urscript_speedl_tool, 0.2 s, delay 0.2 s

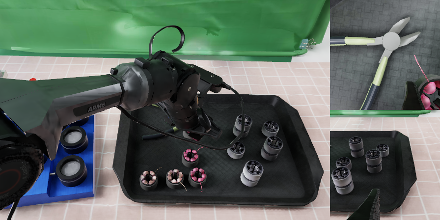R 322 383 158, -2 31 95, 100 0 2, 100. L 70 461 376, 24 92 32, 79 0 -61, 35. Camera 521, 2 73 68, 100 -2 0

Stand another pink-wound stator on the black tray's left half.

speedl(in_tool([0.000, 0.000, 0.000, 0.00, 0.00, 0.00]), a=5) # right
rq_move(0) # right
speedl(in_tool([-0.019, -0.006, 0.039, 0.00, 0.03, 0.02]), a=5) # left
rq_move(192) # left
